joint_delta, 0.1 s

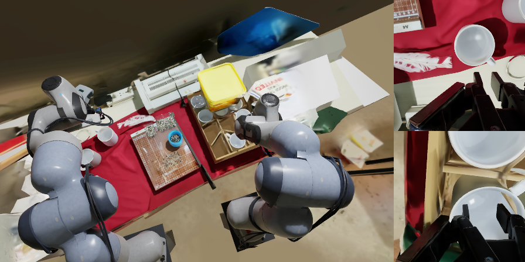R joints -13 -4 -13 -155 -7 151 55, 364 -426 85, -2 -3 -100, 97 25 -3, 42. L joints 8 15 -1 -108 0 124 3, 611 320 201, 0 0 -100, -6 100 0, 20. Camera 61 -20 1200, 33 -11 -94, -31 -95 0

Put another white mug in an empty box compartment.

R503515497486546536455540 L500500500500500500500501
